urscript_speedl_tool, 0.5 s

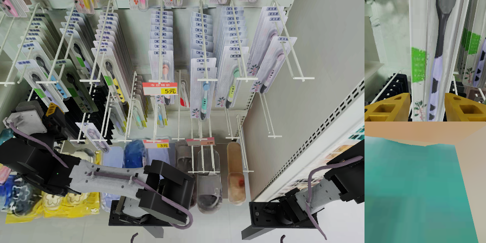R 594 582 412, 2 56 83, 100 2 -4, 94. L -369 560 361, -17 1 99, 99 0 17, 30. Camera 1371, -2 87 49, 100 2 0

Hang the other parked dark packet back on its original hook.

speedl(in_tool([0.000, 0.000, 0.000, 0.00, 0.00, 0.00]), a=5) # right
rq_move(0) # right
speedl(in_tool([0.001, 0.004, 0.028, -0.10, 0.00, 0.01]), a=5) # left
rq_move(171) # left
